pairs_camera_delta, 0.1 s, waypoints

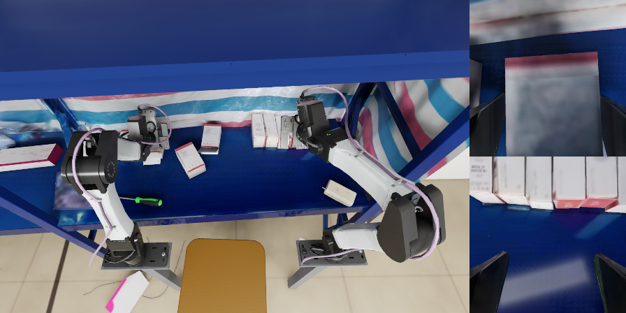R 214 -61 861, -1 -27 96, 100 -3 0, 87. L -326 -67 1047, -2 -36 93, 100 -2 1, 87. Camera 848, -1 -56 -83

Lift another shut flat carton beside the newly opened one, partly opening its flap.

R: position x=+0 y=+0 z=-1 rotation rx=+0.5 ry=+0.4 rz=+0.1 grip=+1 | L: position x=+9 y=+29 z=-43 rotation rx=+5.3 ry=+1.7 rz=+1.2 grip=+1
